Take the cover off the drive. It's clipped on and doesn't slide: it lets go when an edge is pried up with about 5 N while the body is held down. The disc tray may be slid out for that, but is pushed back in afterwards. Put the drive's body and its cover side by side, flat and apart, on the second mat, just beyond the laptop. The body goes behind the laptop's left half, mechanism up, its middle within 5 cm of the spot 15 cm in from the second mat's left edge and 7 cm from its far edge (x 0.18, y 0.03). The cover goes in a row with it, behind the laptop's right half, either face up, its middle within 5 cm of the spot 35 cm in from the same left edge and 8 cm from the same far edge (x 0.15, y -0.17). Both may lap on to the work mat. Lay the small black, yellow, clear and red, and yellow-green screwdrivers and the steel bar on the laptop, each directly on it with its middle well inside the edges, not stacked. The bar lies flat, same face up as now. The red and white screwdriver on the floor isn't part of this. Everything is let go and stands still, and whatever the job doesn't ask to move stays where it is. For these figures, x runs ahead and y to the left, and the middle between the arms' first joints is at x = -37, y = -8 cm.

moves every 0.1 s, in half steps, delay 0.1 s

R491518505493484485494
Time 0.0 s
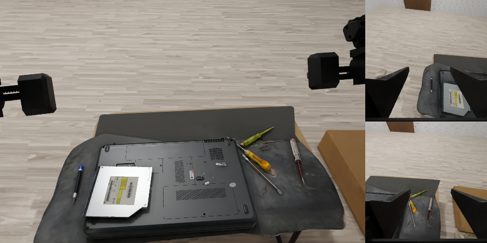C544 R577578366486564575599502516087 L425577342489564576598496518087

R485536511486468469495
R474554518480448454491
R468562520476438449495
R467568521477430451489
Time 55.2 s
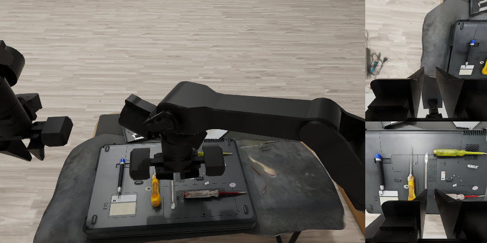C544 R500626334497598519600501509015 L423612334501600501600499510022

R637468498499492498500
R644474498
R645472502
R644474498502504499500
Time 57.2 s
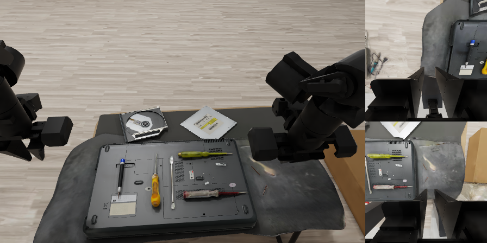C544 R555612334498598520600501507015 L423612334501600501600499510022

hold
hold
hold
hold
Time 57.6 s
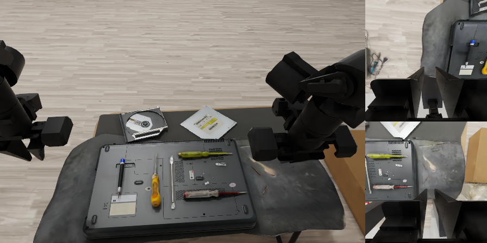C544 R555612334498598520600501507015 L423612334501600501600499510022

done
